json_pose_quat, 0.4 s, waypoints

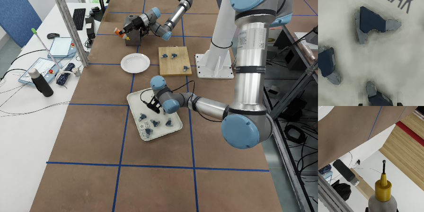R 675 -16 268, 77 61 -16, -33 61 72, 37. L 364 429 29, -15 -19 -97, 80 -60 -1, 54. Camera 393 1134 1015, 1 -59 -81, -100 -2 0
{"right": {"position": [0.675, -0.016, 0.268], "rotation": [0.476, 0.055, 0.760, 0.439], "gripper": 0.037}, "left": {"position": [0.364, 0.429, 0.029], "rotation": [0.053, 0.886, 0.446, -0.112], "gripper": 0.054}}

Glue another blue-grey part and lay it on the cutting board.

{"right": {"position": [0.675, -0.016, 0.269], "gripper": 0.000}, "left": {"position": [0.365, 0.429, 0.018], "gripper": 0.014}}
